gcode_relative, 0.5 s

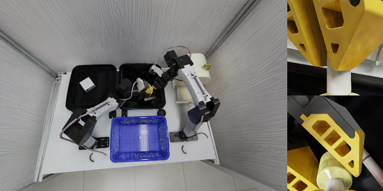R 320 -108 204, -18 62 -77, 74 -43 -52, 13. L 309 -87 168, 14 -96 -23, -98 -17 12, 29. Camera 58 1 881, 29 -5 -96, -7 -100 4

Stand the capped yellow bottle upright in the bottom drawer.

T1 G91 G1 X0.0 Y0.0 Z0.0 A-0.1 B0.1 C-0.1 S7.1
T2 G91 G1 X-0.7 Y0.5 Z0.9 A-0.6 B0.5 C-0.5 S55.9
